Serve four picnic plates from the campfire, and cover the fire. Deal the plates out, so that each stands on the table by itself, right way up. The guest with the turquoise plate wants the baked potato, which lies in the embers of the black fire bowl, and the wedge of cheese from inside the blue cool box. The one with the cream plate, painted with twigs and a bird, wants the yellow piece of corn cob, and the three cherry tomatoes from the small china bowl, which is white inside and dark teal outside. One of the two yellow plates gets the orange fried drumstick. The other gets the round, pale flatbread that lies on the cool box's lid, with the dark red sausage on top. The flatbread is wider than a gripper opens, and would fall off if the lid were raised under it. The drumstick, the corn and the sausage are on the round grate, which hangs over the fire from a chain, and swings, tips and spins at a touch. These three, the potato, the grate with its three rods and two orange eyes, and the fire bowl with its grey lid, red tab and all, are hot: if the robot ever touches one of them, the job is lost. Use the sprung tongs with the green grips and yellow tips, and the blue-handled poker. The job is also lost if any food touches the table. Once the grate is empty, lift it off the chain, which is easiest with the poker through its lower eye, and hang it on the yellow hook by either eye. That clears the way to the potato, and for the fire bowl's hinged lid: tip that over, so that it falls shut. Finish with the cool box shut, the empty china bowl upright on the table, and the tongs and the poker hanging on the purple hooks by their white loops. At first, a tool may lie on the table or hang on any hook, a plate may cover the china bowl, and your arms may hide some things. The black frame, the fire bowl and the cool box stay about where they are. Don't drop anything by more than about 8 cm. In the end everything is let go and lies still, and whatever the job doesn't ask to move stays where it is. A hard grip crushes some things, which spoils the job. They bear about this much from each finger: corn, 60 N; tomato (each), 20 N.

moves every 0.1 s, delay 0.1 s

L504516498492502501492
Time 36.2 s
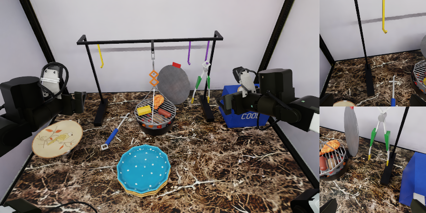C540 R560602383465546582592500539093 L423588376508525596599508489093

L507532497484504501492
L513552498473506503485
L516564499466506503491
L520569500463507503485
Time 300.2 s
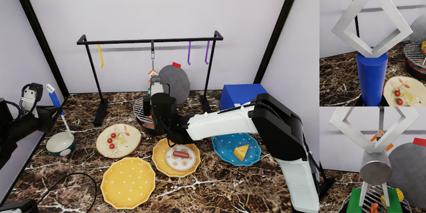C540 R491606396482505598598502518049 L409603373533524591594500466018

R501491499499500497495
R501487499499500497491
R502482498499500497495
R502476497499500497495
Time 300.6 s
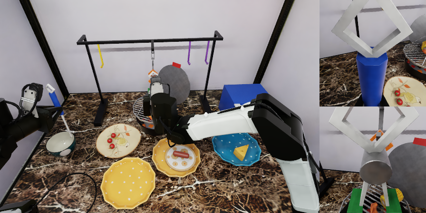C540 R491606396482505598598501518047 L409603373533524591594500466018

R500467493499497497495
R498458488500495498506
R496453478501487501500
R494447468503480504500
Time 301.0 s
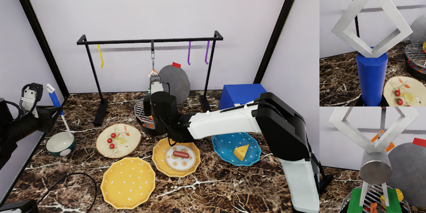C540 R491605396481508598598498519047 L409603373533524591594500466018

R496450458504474505500
R498458456504473504500
R497467465504478504500
R496471470503481504500
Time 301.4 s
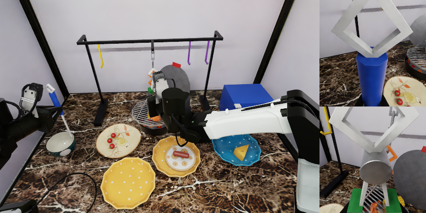C540 R492598386462508592593498538047 L409603373533524591594500466018

R496474474503483505500
R498475474503484504500
R500471476504486505500
R500467479504489506500
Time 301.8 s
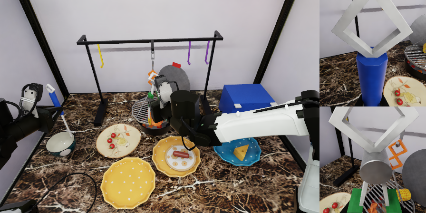C540 R492599381450510586586498551047 L409603373533524591594500466018

R502468482504491506500
R504469485504493506500
R506472485503494506500
R508472486503495505500
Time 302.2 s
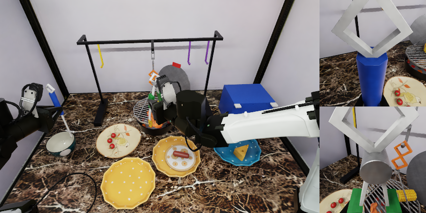C540 R492598377444510582583498556047 L409603373533524591594500466018

R506472488504496506500
R505472491504497506500
R503474493503498505500
R502474493503498505500
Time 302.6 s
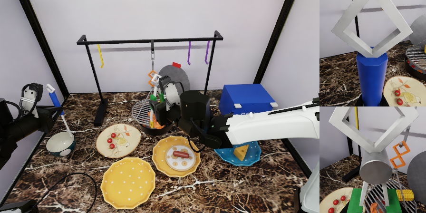C540 R494598376443510581582499558047 L409603373533524591594500466018

R502474494504498505500
R502474494504498505500
R502476494503498505500
R501481495503499504500
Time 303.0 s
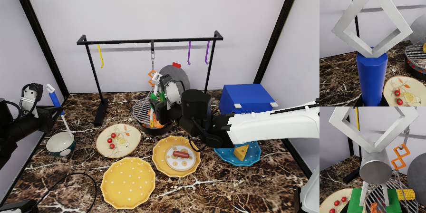C540 R494595375442508581581499559047 L409603373533524591594500466018

R499489497502499503500
R498497499
R498502501
R498503501
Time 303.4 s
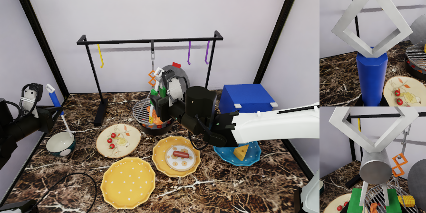C540 R494590374441504580580501559047 L409603373533524591594500466018

R499503501
R499504502
R499504501
R499504501
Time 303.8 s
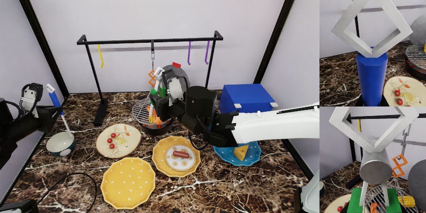C540 R494590374441504580580501559047 L409603373533524591594500466018

R499504501
R499504501
R499504501
R499504501
R499504501
